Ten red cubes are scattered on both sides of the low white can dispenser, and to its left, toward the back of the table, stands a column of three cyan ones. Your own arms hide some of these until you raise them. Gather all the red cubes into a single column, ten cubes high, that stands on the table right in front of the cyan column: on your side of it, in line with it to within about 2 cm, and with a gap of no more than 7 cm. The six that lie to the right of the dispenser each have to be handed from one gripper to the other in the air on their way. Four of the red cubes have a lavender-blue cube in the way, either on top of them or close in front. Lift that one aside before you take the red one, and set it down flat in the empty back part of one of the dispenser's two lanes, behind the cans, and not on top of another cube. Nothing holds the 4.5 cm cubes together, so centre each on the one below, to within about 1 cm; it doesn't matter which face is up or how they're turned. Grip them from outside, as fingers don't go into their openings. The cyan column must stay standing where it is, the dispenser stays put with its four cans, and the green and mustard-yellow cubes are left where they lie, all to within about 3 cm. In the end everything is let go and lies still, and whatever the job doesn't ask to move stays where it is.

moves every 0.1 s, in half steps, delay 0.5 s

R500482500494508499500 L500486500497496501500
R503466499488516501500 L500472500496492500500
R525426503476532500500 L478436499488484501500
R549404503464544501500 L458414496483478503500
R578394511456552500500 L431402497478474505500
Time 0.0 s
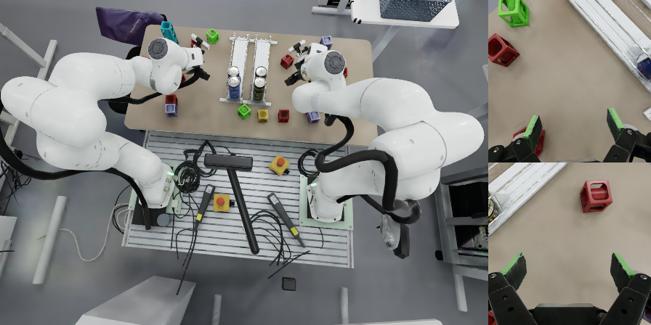C574 R560736421484586549580483557088e600624297 L453741428521588542579510440087e396625315

R588402514455556502500 L420408497478472505500
R594420516458554501500 L410418499476470504500
R587420515460548502500 L407418497477470503500
R559438511471534500500 L408416495477470503500
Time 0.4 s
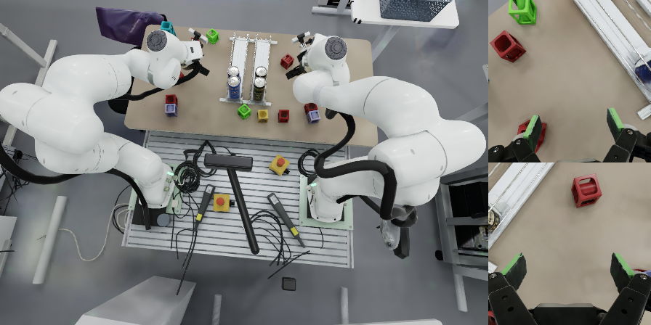C574 R564727421491591540590490543088e599624293 L450733429518590539584506446087e395626310

R536458508482522501500 L407418497479470503500
R508486501494510499500 L416424497479474503500
R503496499 L424428498480476504500
L449450501485482504500
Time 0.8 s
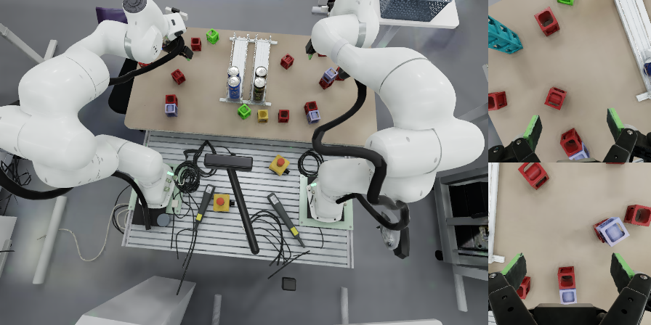C574 R582708423500599512600500506088e598624297 L433715428509596526594501465087e392627300

L469466501490490502500
L491490500496496500500
L495496502
hold
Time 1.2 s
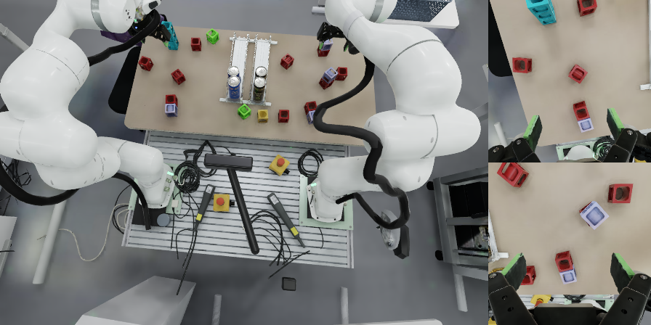C574 R589700424500600500600500492088e599624305 L414698427503599512599499485087e392627300

hold
hold
hold
R508510501500490500486 L504518500503508499486
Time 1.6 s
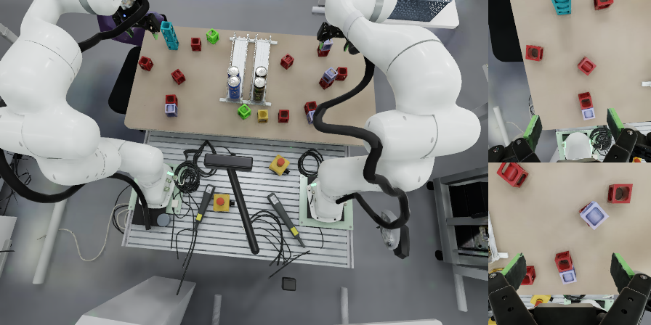C574 R589701424500600500600500492088e599624305 L409692427501600507600500492087e393626304

R515520505500482500486 L508536501503516497486
R533544510499464502489 L517582501509534495489
R546562514499448502500 L522610499512548492500
R555574518500442500500 L529634498515556491500
R553572518500440500500 L529634500515560491500
R550566516500442500500 L530626502515558491500
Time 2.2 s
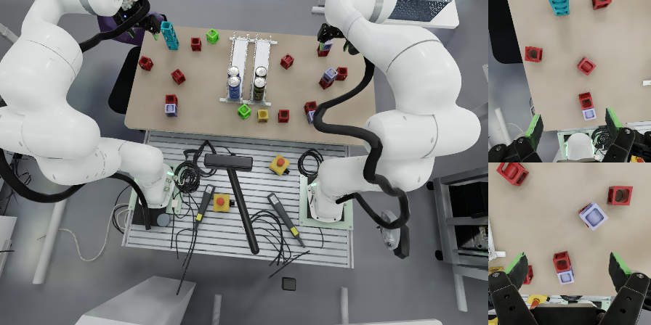C574 R590702424500600500600500497080e599624305 L409694428501600507599500488079e392626304

R549566518499444502500 L529622504515554491500
R537550515501460503500 L520588505510538493500
R525532509501476503500 L513556501507522494500
R507508503500488500500 L505516502503510497500
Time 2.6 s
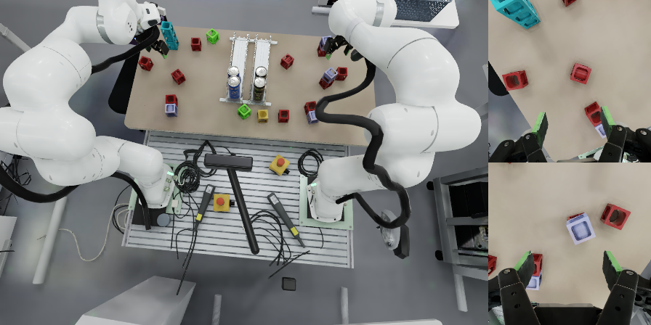C574 R599714427500600500594500535073e600624309 L414717427509599513588498453073e390626304

L503504499
hold
hold
hold
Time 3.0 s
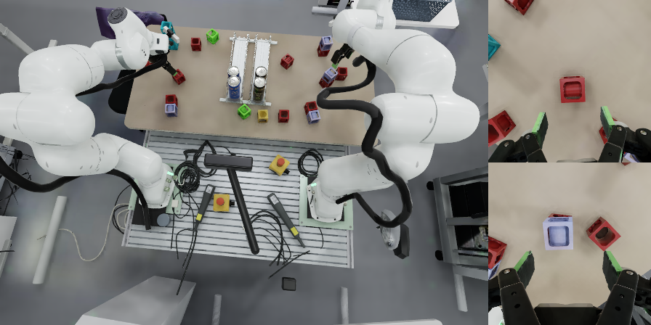C574 R608726429500600500576500565073e601625314 L419739428518597516568500426073e389626312

hold
hold
hold
hold
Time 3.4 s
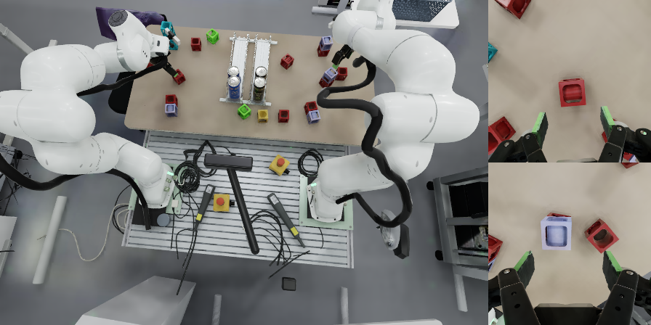C574 R608727430500600500574500567073e601625315 L420741428519597517566500425073e389626313

R493514497 L505518502
R485526495 L510538507
R475554493 L515570516
R470570493502502501500 L517588521
R480576495 L514568517500498500460
R493570501 L508538512500498500460
R499544502502500501460 L504506506501500498460
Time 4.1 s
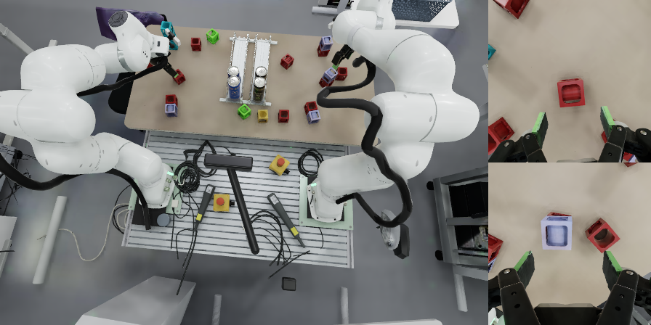C574 R608728429500600499574500567073e601625315 L420742428520597516565499424073e390626315

R499528502502500501460 L499502502500500500460
R498508499501500503460 L500486500500500500460
R498502499501500503460 L499470502500500500460
R497486501502500501460 L488456526500484500460
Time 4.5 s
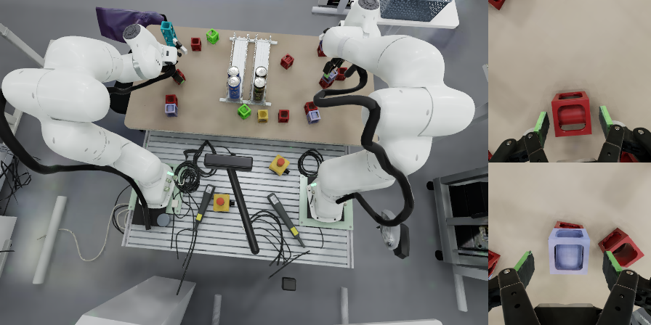C574 R603742428500600499574500567073e601626319 L423757430519597516566500425065e395626327

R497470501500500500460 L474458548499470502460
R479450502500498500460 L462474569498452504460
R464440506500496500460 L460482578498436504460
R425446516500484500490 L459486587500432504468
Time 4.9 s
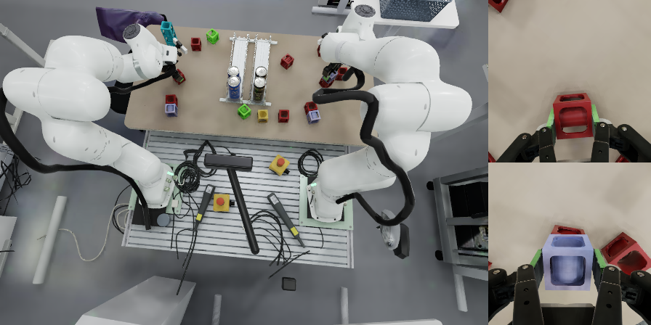C574 R603747428500600500575500567048e601627321 L423756431520597517566499425045e395626327

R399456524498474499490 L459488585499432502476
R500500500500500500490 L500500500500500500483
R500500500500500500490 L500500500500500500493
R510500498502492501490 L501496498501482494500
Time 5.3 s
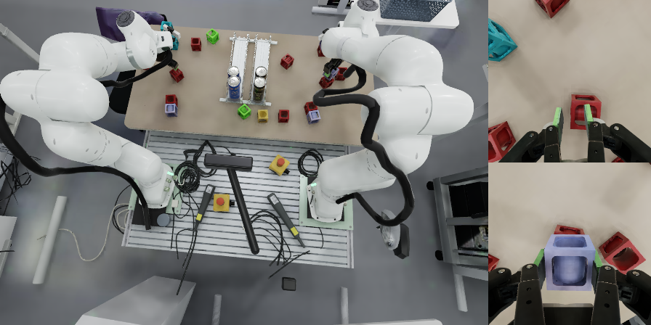C574 R601740429500600500574500567045e600626319 L418747441515596522584499446028e395627327

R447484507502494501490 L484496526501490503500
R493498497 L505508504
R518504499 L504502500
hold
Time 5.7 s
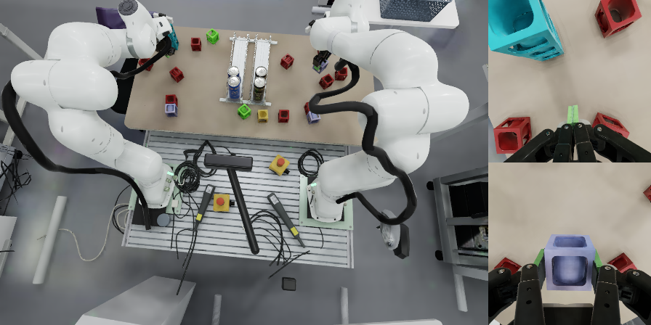C574 R592735431500600500569500573045e598626319 L413746450508597524596499470000e397628334

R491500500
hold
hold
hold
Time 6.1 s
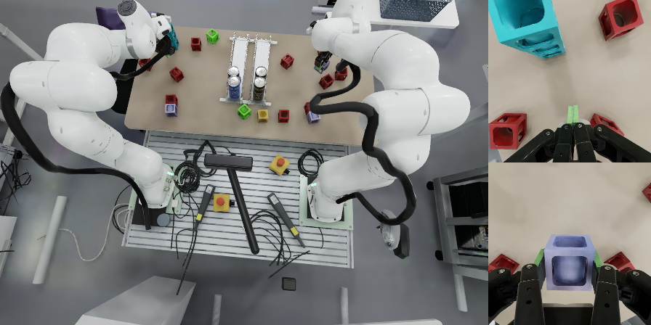C574 R590734431500600500567500574045e599626319 L412745452508597525597498476000e397628333

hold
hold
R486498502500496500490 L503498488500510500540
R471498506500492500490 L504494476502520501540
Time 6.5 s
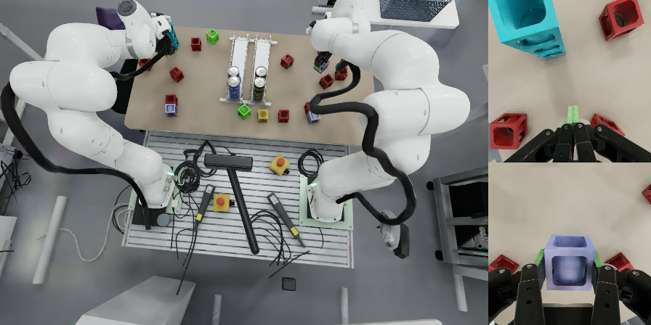C574 R589734431500600500567500575045e599626319 L412745452508597525597498476000e397628333

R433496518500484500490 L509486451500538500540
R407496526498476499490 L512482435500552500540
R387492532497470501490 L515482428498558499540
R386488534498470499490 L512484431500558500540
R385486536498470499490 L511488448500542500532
